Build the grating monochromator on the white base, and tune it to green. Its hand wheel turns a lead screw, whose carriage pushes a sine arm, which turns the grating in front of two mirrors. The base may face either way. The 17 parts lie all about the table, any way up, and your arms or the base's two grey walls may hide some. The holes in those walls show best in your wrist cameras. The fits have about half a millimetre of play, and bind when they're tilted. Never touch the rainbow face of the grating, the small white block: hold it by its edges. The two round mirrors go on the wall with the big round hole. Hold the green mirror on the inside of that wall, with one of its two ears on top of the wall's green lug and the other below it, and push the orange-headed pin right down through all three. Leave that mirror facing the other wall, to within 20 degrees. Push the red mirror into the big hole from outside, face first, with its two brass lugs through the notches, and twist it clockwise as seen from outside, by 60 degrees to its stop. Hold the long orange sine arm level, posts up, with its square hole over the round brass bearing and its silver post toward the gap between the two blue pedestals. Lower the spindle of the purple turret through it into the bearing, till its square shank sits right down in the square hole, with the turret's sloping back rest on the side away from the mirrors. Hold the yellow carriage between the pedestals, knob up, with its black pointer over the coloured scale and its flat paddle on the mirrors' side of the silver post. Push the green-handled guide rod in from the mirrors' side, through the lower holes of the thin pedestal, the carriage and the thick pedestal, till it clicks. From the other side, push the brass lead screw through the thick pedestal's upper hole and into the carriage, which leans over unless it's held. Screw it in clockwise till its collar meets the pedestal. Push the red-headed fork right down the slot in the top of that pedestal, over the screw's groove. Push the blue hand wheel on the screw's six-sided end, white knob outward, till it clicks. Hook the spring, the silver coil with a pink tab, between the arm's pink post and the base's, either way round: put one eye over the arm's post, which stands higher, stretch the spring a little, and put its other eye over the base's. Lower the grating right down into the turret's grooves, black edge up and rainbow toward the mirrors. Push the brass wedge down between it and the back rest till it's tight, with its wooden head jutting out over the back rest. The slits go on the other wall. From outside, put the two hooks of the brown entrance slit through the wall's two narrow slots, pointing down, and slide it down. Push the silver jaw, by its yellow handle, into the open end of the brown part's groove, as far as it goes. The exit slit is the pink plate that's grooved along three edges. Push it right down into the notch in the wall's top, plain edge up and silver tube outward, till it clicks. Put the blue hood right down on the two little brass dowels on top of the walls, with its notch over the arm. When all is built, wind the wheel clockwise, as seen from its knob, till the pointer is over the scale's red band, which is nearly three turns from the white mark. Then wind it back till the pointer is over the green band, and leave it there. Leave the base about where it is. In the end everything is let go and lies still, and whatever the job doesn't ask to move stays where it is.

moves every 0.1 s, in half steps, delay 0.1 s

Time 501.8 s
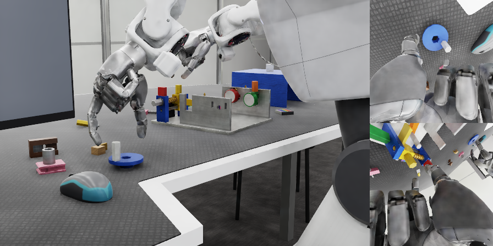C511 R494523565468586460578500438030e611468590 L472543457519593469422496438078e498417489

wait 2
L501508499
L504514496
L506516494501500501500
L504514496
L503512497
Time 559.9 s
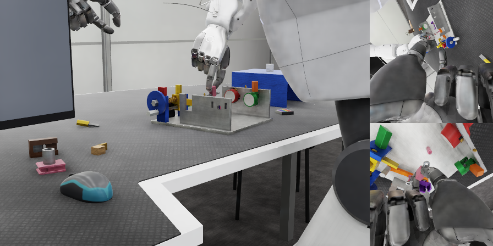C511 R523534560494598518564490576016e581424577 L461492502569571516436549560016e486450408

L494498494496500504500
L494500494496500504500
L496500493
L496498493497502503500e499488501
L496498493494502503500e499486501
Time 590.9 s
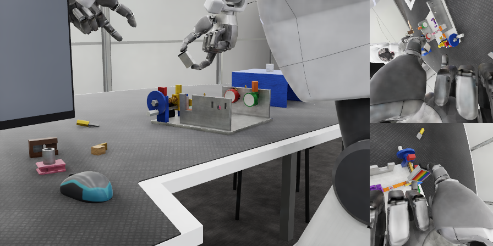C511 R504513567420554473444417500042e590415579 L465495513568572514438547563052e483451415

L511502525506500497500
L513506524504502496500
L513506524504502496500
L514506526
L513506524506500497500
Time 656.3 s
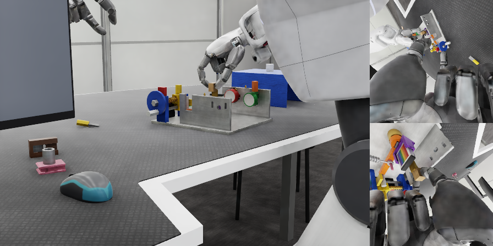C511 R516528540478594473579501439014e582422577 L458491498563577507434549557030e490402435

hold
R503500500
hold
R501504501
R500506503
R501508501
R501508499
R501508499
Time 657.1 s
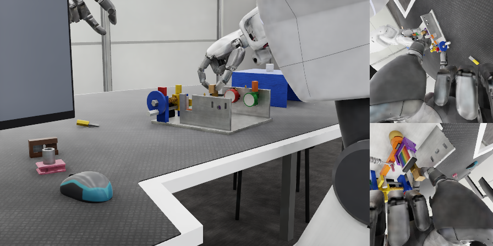C511 R516529540478594473579501439014e582423577 L458491498563577507434549557030e490402435

R501508501
R501508501
R501508499
R501504499
R500504500
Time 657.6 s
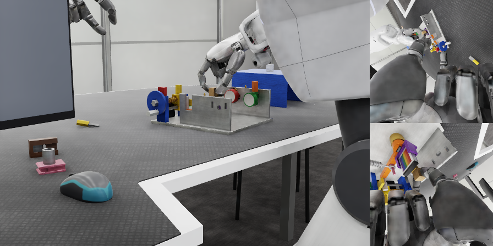C511 R516531540478594473579501439014e581424577 L458491498563577507434549557031e490402435

R501506501
R503504500
R501504499
R501508499e504510507
R500506500e506510509
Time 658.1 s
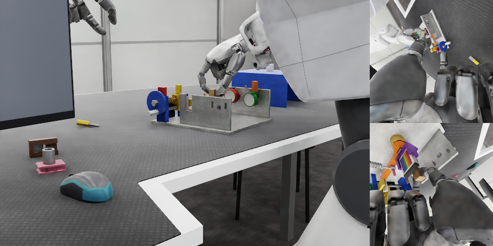C511 R516532540478594473579501439014e580425577 L458491498563577507434549557031e490402435

R501506501
R501506501
R501504501
R501504499
R501506499
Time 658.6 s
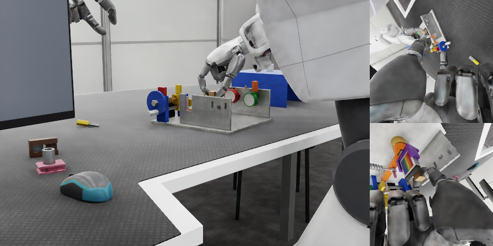C511 R516534540478594473579501439014e581427578 L458491498563577507434549557031e490402435

R501506501
R501506501
R501504499
hold
hold
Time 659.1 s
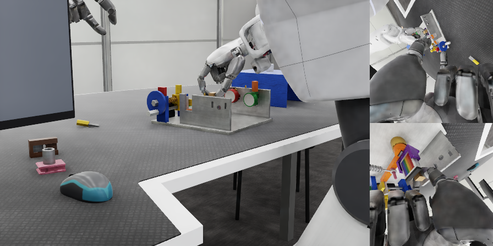C511 R516535540477593472579501439014e580428578 L458491498563577507434549557031e490402435

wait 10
R501502501
R501504501
R503504500
R503504500
R503504503
R503504503
R503504500
R503504500
R504504501
R504504501
R503504503
R503504503
R503504500
R504504501
R504504501
R504504501
R503504503
R503504503
R504506501
R504506501
R504506501
R504506501
R504506501
R504506501
R503506503
R503506503
R504506501
R504506501
R504506501
R504506501
R504506501
R504506501
R504506501
R503506503
R504506501
R504508501
R504508501
R504508501
R504508501
R500500500500500500490
R500500500
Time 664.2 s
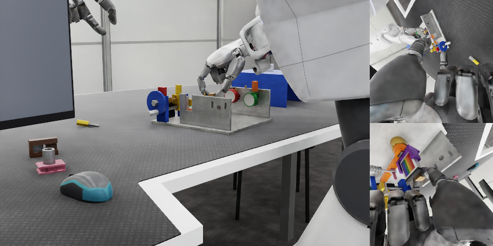C511 R516535540477593472579502439014e580428578 L458491498563577507434549557031e490402435

R500498500
R500492500
R501496501
hold
hold
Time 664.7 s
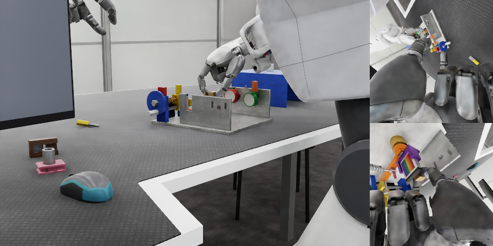C511 R516534540477593472579502439014e580428578 L458491498563577507434549557031e490402435

hold
hold
hold
hold
R500502500
R500504500
R500504500
R500504500
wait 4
R499502499500500500520 L500496500500500500538
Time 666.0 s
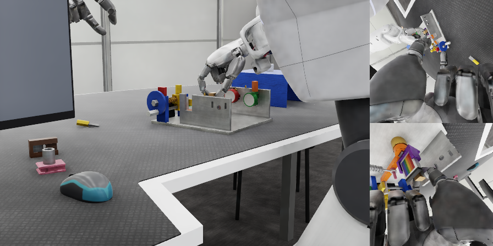C511 R516535540477593472579502439014e580428578 L458491498563577507434549557031e490402434

R499502499500500500520 L500492500500500500538
R500500500500500500515 L500494500500500500519
Le497508486
R501488501 Le494512480
R503476503
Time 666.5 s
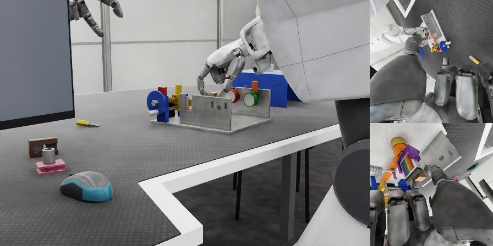C511 R516534540477593472579502439028e581428578 L458490498563577507434549557067e490403433

R503474506
R503476506
R504476504 Le494516477
R503478503 Le494520472
R501484501
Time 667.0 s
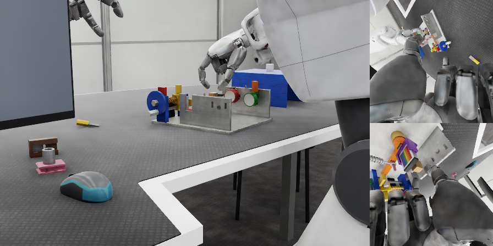C511 R517528541477593472579502439028e584422579 L458490498563577507434549557067e489404430

R501486501
R503484503
R503486503 Le494520477
R501488501 Le494520475
R501488501
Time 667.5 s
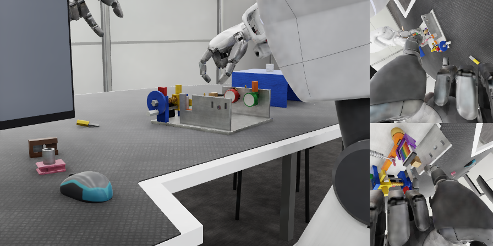C511 R518524542477593472579502439028e587419579 L458490498563577507434549557067e489406427

R500490503
R500490503
R501492501 Le496518479
R501492501 Le494520477
R501492501
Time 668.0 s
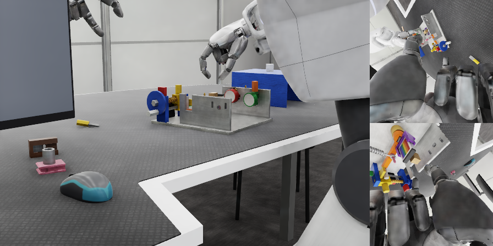C511 R518521542477593472579502439029e588417579 L458490498563577507434549557067e488408425

R500492500
R500494500
R501494501
R501492501e499488493 Le496520482
R501492501e497486492 Le494520480
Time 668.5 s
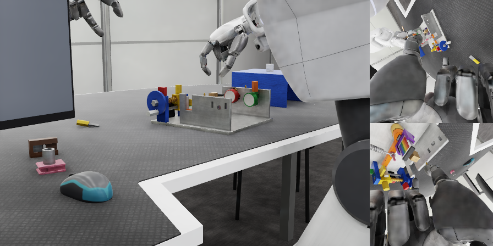C511 R518520543477593472579502439029e589416579 L458490498563577507434549557067e488410424

R500492500
R500492500
R503496500
R501498501
Le497514489
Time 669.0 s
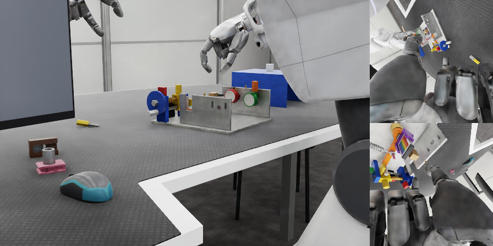C511 R518518543477593472579502439029e590413578 L458490498563577507434549557067e488412422

Le497512489
hold
hold
hold
R499500501e500500500
R494498508500498497500e506500503
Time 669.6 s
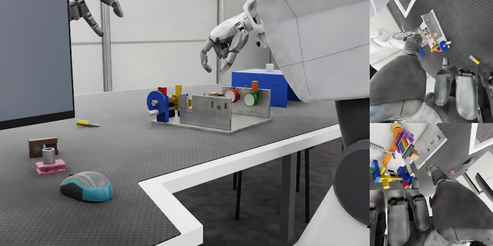C511 R518518543477593472579502439029e590413578 L458490498563577507434549557067e487413421

R490498521500496494500e513500507
R486494534500496494500e518500510
R484492544500494494500e524502513
R486490554500494492500e527504516
R488486562497494489500e532504516
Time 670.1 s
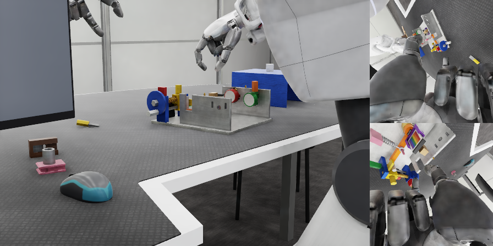C511 R515517551483594471582497443029e595414580 L458490498563577507434549557067e487413421

R494480571493494487500e537504517
R503476576492496486500e540506517
R511470579490498484500e542506517
R521466581487500484500e542506517
R529462581484502484500e542508514
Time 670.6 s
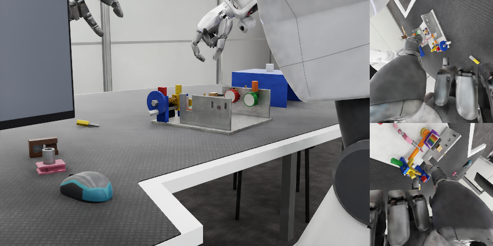C511 R516511571497593464583482447029e604415585 L458490498563577507434549557067e487413421

R535458578482504487500e542510514
R539454571479506487500e541510513
R544454564479506487500e538510510
R544454558479506490500e537510509
R544456550479508493500e533510507
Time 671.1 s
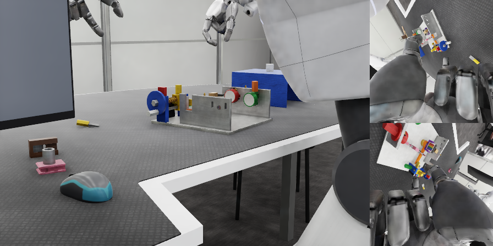C511 R526499591507585447577462449029e615418588 L458490498563577507434549557067e487413421

R541460541480508494500e528508506
R534466531484506496500e521506504
R524474521489504497500e514506503
R513484513493502499500e507504501
R506496506e501502501
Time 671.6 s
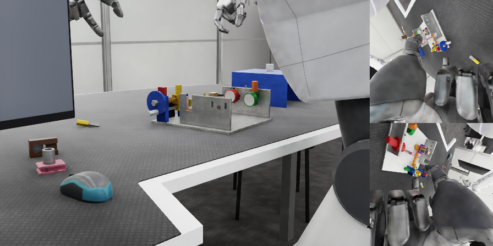C511 R534490600507576435573451451029e621419589 L458490498563577507434549557067e487413421

hold
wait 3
L501502501e499500501
L503506506503498497500e499498507
L506510514506494494500e496496513
L508516520507492493500e496494518
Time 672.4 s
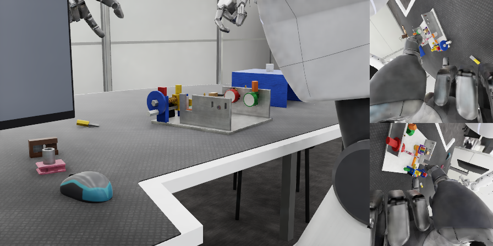C511 R535489600507575434572451452029e621419589 L458491499564576509434549557067e487413422

L511522523507490493500e494494525
L511528525507486490500e494494531
L508534528507480490500e491494537
L503540528509476492500e493496541
L496546524507474493500e491498545
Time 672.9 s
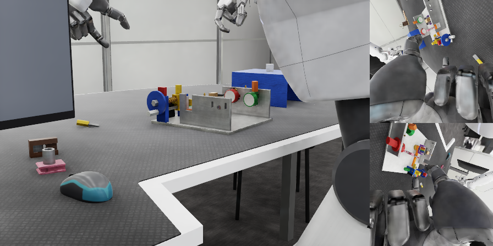C511 R535490600507575434572451452029e621419589 L460498506567570524430550550067e485411429

L490552518506470494500e491500551
L483558511503466497500e491502554
L475564503499464501500e493504555
L469568491496462504500e494508557
L462570479491460508500e496510558
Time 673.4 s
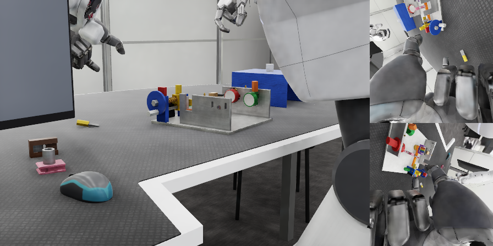C511 R535490600507575434572451452029e621419589 L456513509557567547418551527067e483412443

L458570466487458513500e497514559
L455568455486460517500e498518558
L455564443483462520500e500522557
L455558432480464520500e501522555
L458550426479468521500e503524551
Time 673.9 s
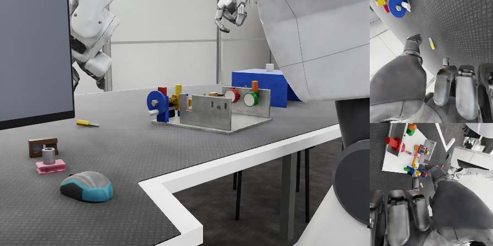C511 R535490600507575434572451452029e621419589 L444531498526580554409539488067e483416458

L461542423476470524500e503524548
L463532424476474524500e505524545
L469522426477478523500e506524540
L473514433479480521500e506520534
L479508442482484518500e506518528
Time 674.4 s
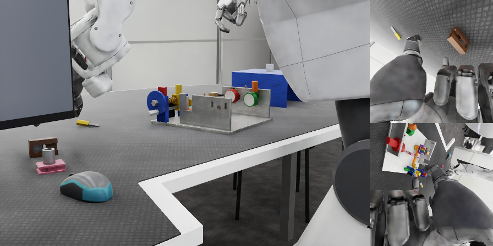C511 R535490600507575434572451452029e621419589 L434540479495592539410513458067e484422469

L485502453486488514500e506516523
L489500466489492511500e504510516
L493500482493496507500e503506508
L499500493e501502504
hold
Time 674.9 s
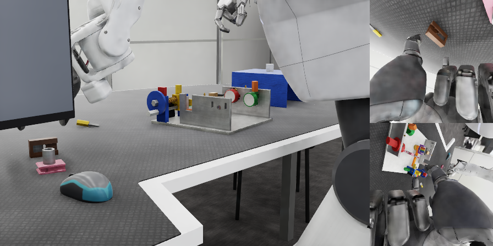C511 R535490600507575434572451452029e621419589 L431541470483594529413500450067e485426473

hold
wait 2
L499506501
L499514504499502499500
L499514504497502497500
L500510503
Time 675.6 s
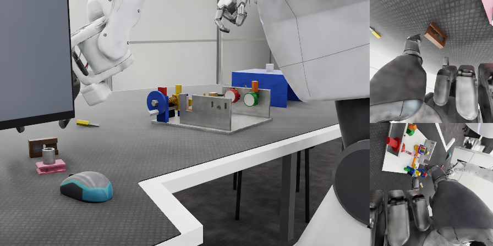C511 R535490600507575434572451452029e621419589 L430542470483595528413499451067e485427474

L500510503
L499512504497500500500
L500510503
L500508503
L500508503499500499500
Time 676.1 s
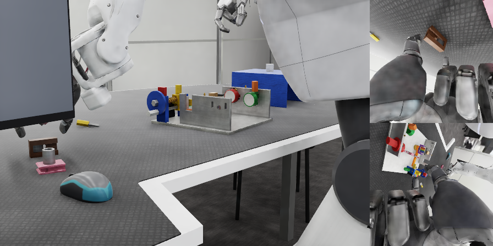C511 R535490600507575434572451452029e621419589 L430545471484595526413499451067e485429476

L499506501
L500506503
L500508503
L500508503
L499508501
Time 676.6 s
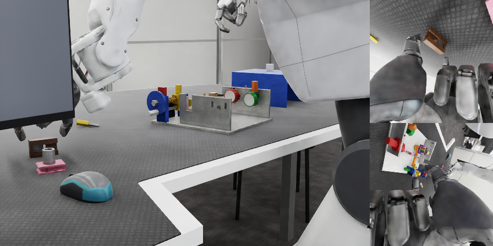C511 R535490600507575434572451452029e621419589 L430547472485595526413499451067e485431476

L499506501
L499506501
L499506501
L499508501
L499508501
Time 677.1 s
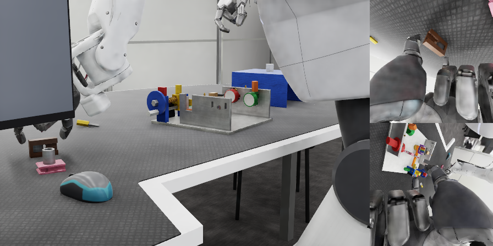C511 R535490600507575434572451452029e621419589 L430549472485595526413499451067e484433476

L500504500
hold
hold
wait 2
L500500500500500500472
L500500500500500500472
